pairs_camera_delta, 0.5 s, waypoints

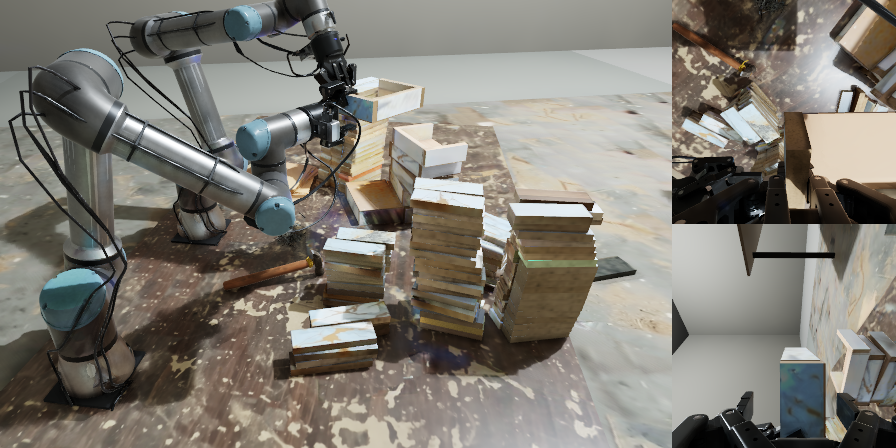R 43 -278 1166, 69 -36 62, -1 86 51, 83. L 27 -311 1230, 36 92 14, 69 -36 62, 19. Camera 819, 0 -86 -51

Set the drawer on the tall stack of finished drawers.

R: position x=-20 y=-11 z=-30 rotation rx=+0.0 ry=+0.0 rz=+0.2 grip=-1 | L: position x=+0 y=-2 z=-2 grip=-19
